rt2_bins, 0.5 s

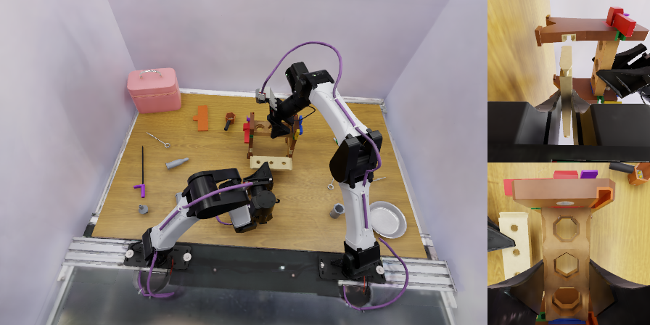R 425 -42 153, -2 65 -76, 100 2 -1, 54. L 313 -21 77, 98 19 0, 0 -1 100, 12. Camera -171 36 843, 54 2 -84, 6 -100 2

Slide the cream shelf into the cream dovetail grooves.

0 128 128 127 128 128 128 216 128 128 128 128 128 128 255
